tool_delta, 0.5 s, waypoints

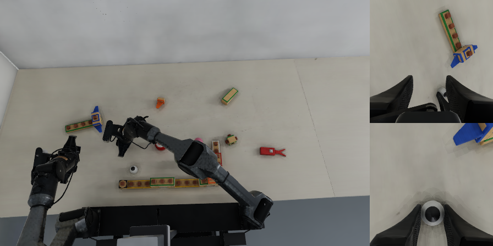R -272 994 344, -46 89 5, 12 1 99, 30. L -397 860 246, -11 86 49, 22 -46 86, 45. Camera 1013, 1 92 40, 100 -1 0

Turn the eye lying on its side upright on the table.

R499502499499500501515 L501500501500500500501
